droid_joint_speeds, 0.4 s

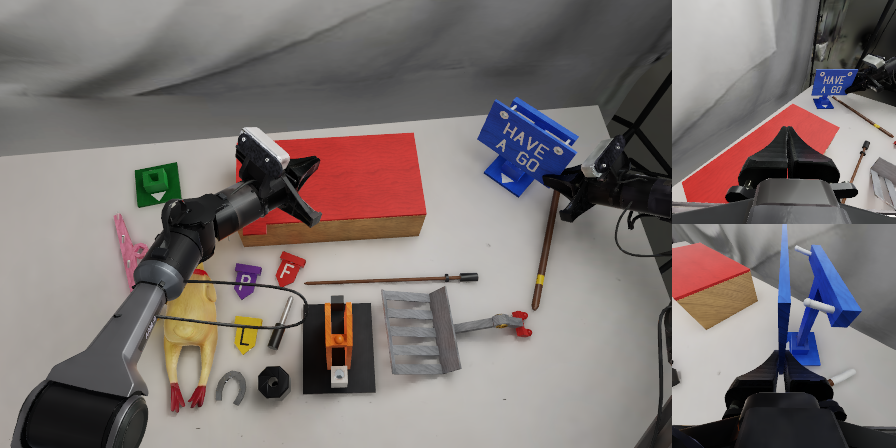R joints -29 136 -101 64 61 -106, 528 -392 101, 58 58 -57, 68 -73 -4, 5. L joints -15 118 -87 -91 32 105, 517 32 221, 61 -72 -35, -77 -64 -1, 0. Camera 94 30 899, 43 -4 -90, -9 -100 0

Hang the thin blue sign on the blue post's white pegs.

[-0.01, 0.03, -0.05, -0.01, 0.02, 0.04, 1.00, 0.00, 0.00, 0.00, 0.00, 0.00, 0.00, 1.00]
